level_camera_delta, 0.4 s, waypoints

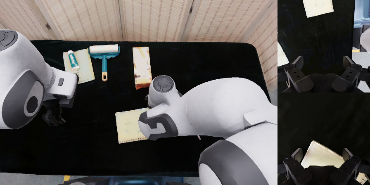R 79 855 250, 1 100 1, 62 0 -78, 85. L -252 578 182, -1 100 -6, -6 -6 -100, 85. Camera 867, -1 92 38, 100 1 0

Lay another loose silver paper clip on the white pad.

R498499505499500501501
